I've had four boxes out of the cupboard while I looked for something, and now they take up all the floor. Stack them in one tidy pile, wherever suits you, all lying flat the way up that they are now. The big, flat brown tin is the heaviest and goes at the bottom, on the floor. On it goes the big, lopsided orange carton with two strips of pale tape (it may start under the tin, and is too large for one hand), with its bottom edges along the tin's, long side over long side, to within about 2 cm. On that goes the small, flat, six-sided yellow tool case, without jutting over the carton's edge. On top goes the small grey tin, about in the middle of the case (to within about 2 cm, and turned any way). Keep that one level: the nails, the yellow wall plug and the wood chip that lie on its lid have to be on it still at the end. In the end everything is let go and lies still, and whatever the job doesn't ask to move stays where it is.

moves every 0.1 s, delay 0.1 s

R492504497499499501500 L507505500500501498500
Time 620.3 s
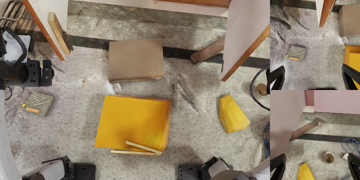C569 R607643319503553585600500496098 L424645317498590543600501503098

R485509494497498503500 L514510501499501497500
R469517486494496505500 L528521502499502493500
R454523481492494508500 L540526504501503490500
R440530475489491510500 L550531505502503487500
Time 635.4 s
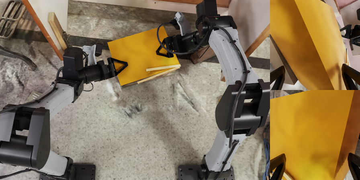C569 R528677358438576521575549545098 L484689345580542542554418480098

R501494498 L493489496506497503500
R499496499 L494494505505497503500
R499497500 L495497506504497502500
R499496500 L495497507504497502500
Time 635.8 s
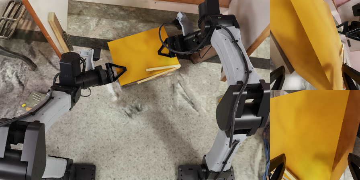C569 R529677357438576520575549544098 L483687339580542543554419478098

R499498501 L495496507504497502500
L495496507504497502500
R499502500 L496496506504497502500
R499502500 L498495505503498501500
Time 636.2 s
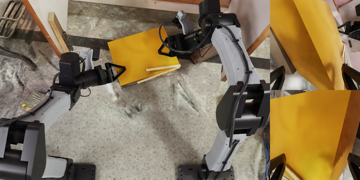C569 R529675358438576520575549546098 L482688340579543544555420479098

L499495503503499500500
L500495502
L500496501
L500498501
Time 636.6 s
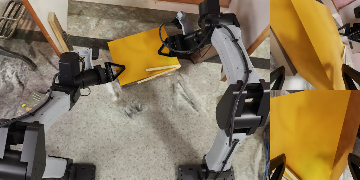C569 R529676357438576519574549545098 L482687341578542546556421478098

hold
hold
hold
R500503505500496500500 L506501508500495500500
R500506509500492500500 L510502517499490500500
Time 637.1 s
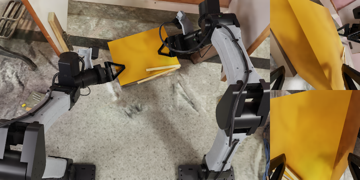C569 R529676358437576519574550546098 L481686341578542547557421477098

R497510510500490500500 L515505520499489500500
R495512505499489500500 L519510520498490500500
R492508497498492500500 L515511517498492500500
R491503495499494500500 L511507515498494499500
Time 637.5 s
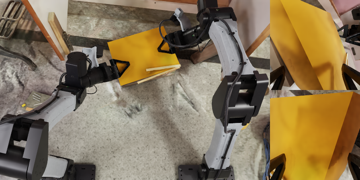C569 R529679363436575515570549552098 L486688345574542553559421481098

R489498492499496502500 L509499512501497498495
R486496492499497504500 L510495510502499497495
R476492486497495508500 L516489505504504496494
R467489480495493511500 L521483501506508494494
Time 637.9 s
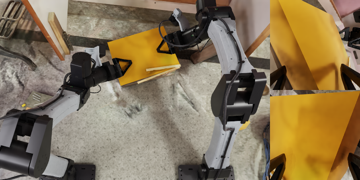C569 R527679362434574512567551554098 L488688346572541555559421482093

R459485473492491513500 L528475496508513492494
R450481466490489518500 L537464492512518490494
R445478463489488520500 L541454491516520488494
R440475460488487522500 L545446489519522487494
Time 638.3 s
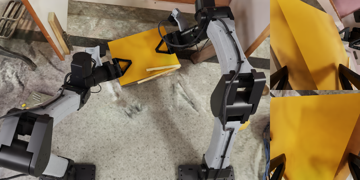C569 R526678362433573512566552554098 L488688347572541555559421482085

R439473462489487523500 L546435490523523486494
R439472463490487524500 L546425491528523485495
R438464462490487524500 L545419490527524485495
R437457461490488524500 L544414489527526486507
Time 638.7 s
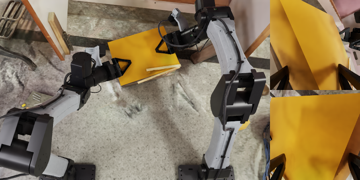C569 R526678362433573512566552554098 L488688347572541556558421483083

R437461459492492523500 L536425488524529488500
R436467456493495522500 L528438485521533489500
R447480461495497517500 L522460487516527491500
R460488473498497512500 L519478492511520493500
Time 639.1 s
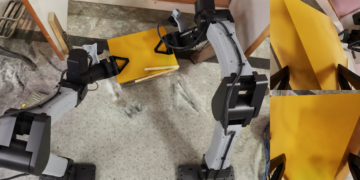C569 R525678361433573514568553551098 L486687348574541553558421481082

R480496486499499504500 L515493496505512497507
R499503494500502496500 L507505499498504500500
R503504495500502494500 L503501499499503500517
R507505495499501493500 L500499499499503501517
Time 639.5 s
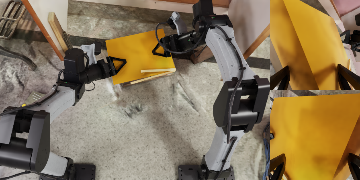C569 R524678359433572517569554548098 L484688348575541551557421480085

R510502495500501494500 L497497497499503501511
R513499497500501495500 L495494494
R513493496501500496500 L494491482
R514487495501500497500 L495490471
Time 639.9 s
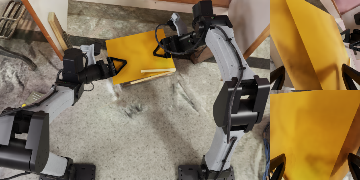C569 R525679358435574516571552548098 L482688347575542550558421479098

R510488495501500497500 L498496473
R506492495 L500504482496502500500
R503495495 L501509492495502500500
R502495496 L501511493495501500500
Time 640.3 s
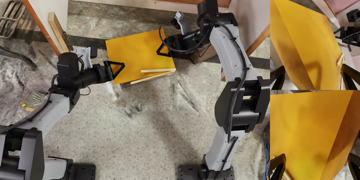C569 R528677358435574517571552547098 L481683341576540551557422475098

R502495497 L501510494495501500500
R502495497 L501509494495501500500
R502495498 L501506496496501500500
R501494498 L501505497497501500500
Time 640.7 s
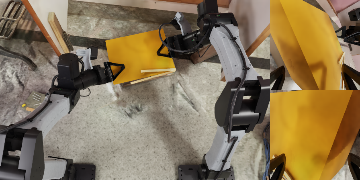C569 R528677357436575516572552547098 L481685340576541550558421477098

R501494499 L501503498
R501495499 L501502499
hold
hold
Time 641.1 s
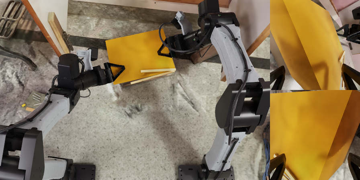C569 R529676357437575517572550548098 L481685340576542549557421479098

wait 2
R499494495 L497498492
R499487490 L494495484
R499475476 L478494472498494503500
R499466464 L464490466497489506500
R500472445499500499500 L449497473494478513500
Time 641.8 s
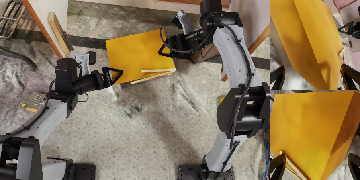C569 R529670354437575519572549549098 L478685334575544549558421482098

R502485433498501498500 L441510483488470518500
R505504426498502493500 L436525488482464522500
R508514429501503487500 L431533489479460523500
R516523436505504481500 L429530489479457524500
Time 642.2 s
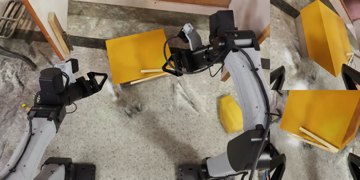C569 R531663332440577521574545550098 L463684328553558562572430504098

R524528444509505476500 L427523489481456525500
R539533455510506476500 L426516489483455526500
R549536464509507476500 L426511488485455526500
R558538475507506480500 L428509485485455526500
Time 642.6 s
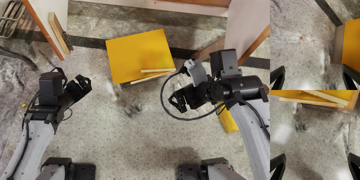C569 R538669309457585530583524551098 L444693324512578561575453546098

R564539480505504483500 L430511482484455527500
R567538486504501486500 L434508478485455527500
R565537487503497489500 L436505474486455528500
R563535491502494492500 L439507474488458527500
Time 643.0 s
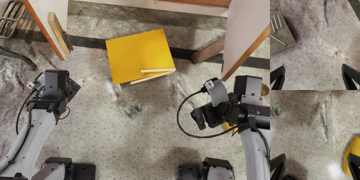C569 R556678302474589538590508542098 L429698320477586545562477575098

R560533494502491495500 L442510476490462525500
R557533499503488498500 L451511484495474519500
R557534501503488500500 L460508493499483514500
R549537505503488501500 L473500499502491510500
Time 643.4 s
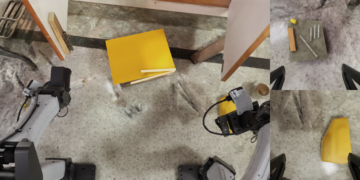C569 R582688298482590539592502539098 L414705313448583518534501594098

R543537509504489500500 L483498499502495508500
R525533515505490499500 L489497498501497506500
R511528517505493499500 L491496496500497506500
R501518514505496500500 L491496495499497506500
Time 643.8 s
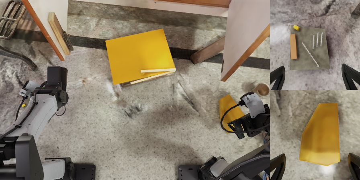C569 R596699299480590537589502545098 L411706315445582518530499595098

R495513508503498502500 L491496494499497506500
R493510504502499504500 L493497494499498505500
R492509502500499505500 L495499495499498503500
R490509501500499505500 L497499497
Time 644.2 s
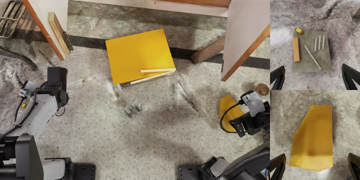C569 R597701301482590541589496546098 L409706314441579517529501596098

R490509500499499506500 L498499499
R491508500499499505500
R494505500499499504500
R497502500
